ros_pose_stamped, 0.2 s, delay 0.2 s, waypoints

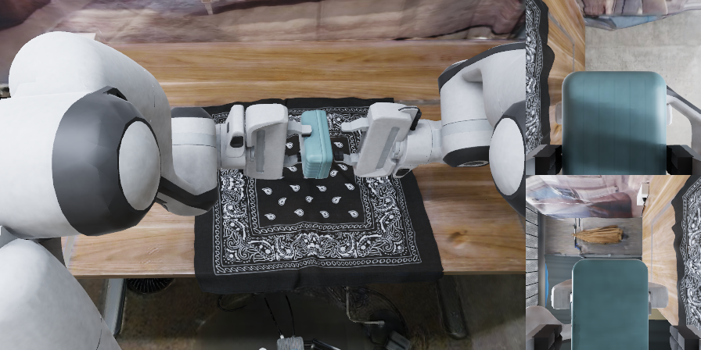R 486 -83 219, 1 100 -1, 1 -1 -100, 78. L 481 -3 224, 2 -100 -2, 0 -2 100, 73. Camera 2 86 881, 53 -1 -85, -2 -100 0
right_pose: {position: {x: 0.4865, y: -0.0828, z: 0.2194}, orientation: {x: -0.711, y: 0.002, z: -0.006, w: 0.703}}
right_gripper: {position: 0.0780}
left_pose: {position: {x: 0.4807, y: -0.0032, z: 0.2245}, orientation: {x: 0.715, y: 0.004, z: 0.008, w: 0.699}}
left_gripper: {position: 0.0729}

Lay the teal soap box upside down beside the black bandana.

right_pose: {position: {x: 0.4854, y: -0.0829, z: 0.2218}, orientation: {x: -0.709, y: 0.001, z: -0.002, w: 0.705}}
left_pose: {position: {x: 0.4819, y: -0.0085, z: 0.2246}, orientation: {x: 0.706, y: -0.003, z: -0.002, w: 0.709}}
left_gripper: {position: 0.0653}
